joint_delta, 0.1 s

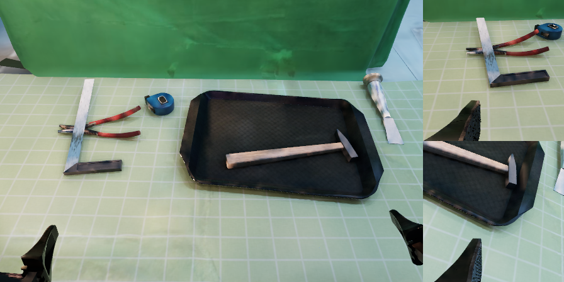R joints 1 34 -16 -1 19 -24, 222 -292 165, 83 0 -56, 25 -90 37, 100. L joints -1 0 2 -5 17 6, 181 292 144, 97 -4 -25, -5 -100 -4, 100. Camera 13 24 528, 66 0 -75, 2 -100 2

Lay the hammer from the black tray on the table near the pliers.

R503630419569547360500
